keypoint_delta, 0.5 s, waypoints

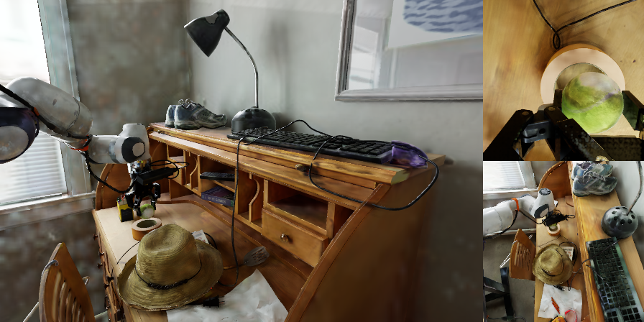R -375 416 931, 5 100 4, -59 6 -81, 59. Camera 524, 0 22 98, 100 0 0

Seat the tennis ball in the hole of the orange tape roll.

R495512513491503480511499512
